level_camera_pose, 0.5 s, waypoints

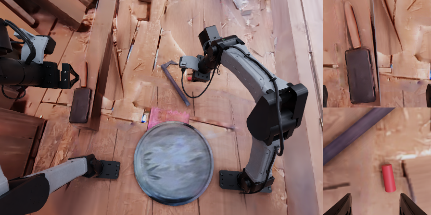R 128 619 373, -27 95 16, 16 -11 98, 48. L -328 402 249, 4 89 46, 100 0 -9, 98. Camera 714, -3 94 33, 100 3 0
R532655343473595516516489598048 L418601312504589546600500491098

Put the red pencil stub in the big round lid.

R534658348481598508500492600048
